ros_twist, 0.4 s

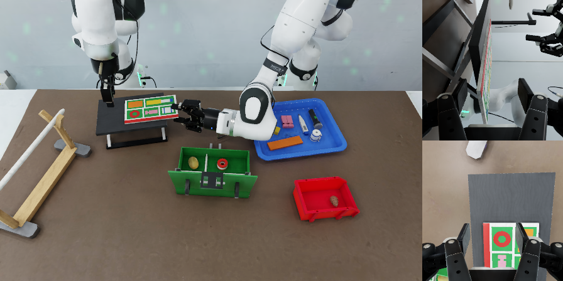R 383 -333 202, 8 -13 -99, -99 -14 -6, 60. L 367 -138 116, -28 -96 -5, -2 -4 100, 64. Camera 1034 -25 847, -60 1 -80, 1 100 1

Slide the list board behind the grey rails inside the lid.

right_twist: {linear: {x: 0.083, y: 0.010, z: 0.154}, angular: {x: 0.23, y: 0.04, z: 0.00}}
right_gripper: {position: 0.060}
left_twist: {linear: {x: 0.000, y: 0.000, z: 0.000}, angular: {x: -0.01, y: 0.01, z: 0.00}}
left_gripper: {position: 0.065}
